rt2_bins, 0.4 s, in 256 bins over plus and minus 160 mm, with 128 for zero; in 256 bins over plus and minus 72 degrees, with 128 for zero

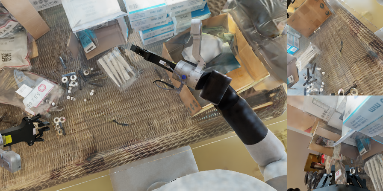R 488 -28 215, 72 67 -18, 17 -42 -89, 21. L 356 320 99, 16 -75 -64, -82 26 -51, 10. Camera 183 36 932, 22 -6 -97, -26 -96 0

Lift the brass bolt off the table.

0 76 215 92 116 150 146 180 114 124 112 175 128 86 217
